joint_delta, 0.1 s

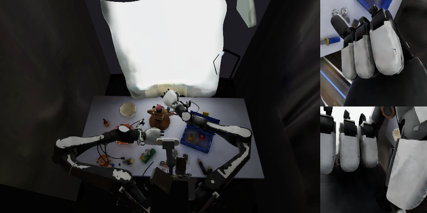R joints -14 -76 62 -119 -24 13, 547 -37 197, 36 8 -93, -67 -67 -31, 16, tips 34 95 73, 35 53 77, 22 77 10, 38 76 -3, 52 74 -17. L joints 33 -40 36 87 -31 32, 309 91 143, 0 0 -100, -3 -100 0, 33, tips 32 -97 74, 33 -39 77, 21 -71 12, 36 -70 -1, 51 -70 -13. Camera -127 9 1200, 53 3 -85, 4 -100 -2

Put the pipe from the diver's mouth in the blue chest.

R461517413520324503484t500500500 L500500500500500500505t500500500i500500500
